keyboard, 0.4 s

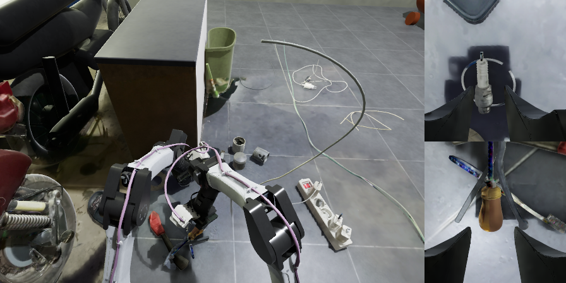R -28 753 311, -36 84 -41, -75 0 66, 48. L -96 800 526, 34 90 27, 50 7 -86, 34. Camera 821, 2 74 68, 100 -3 0

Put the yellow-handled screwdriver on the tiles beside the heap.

R> d6 f27 s7 k2 e1 l1 x1 L> d7 r35 w6 i2 e1 l1
